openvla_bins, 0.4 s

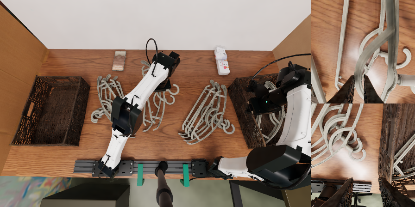R 418 34 604, 0 37 93, 99 -13 5, 31. L 7 -70 741, -15 31 94, 97 -13 20, 13. Camera 791, -1 -36 -93

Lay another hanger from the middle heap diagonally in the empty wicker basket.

128 128 128 128 128 128 92 86 129 115 142 109 86 0
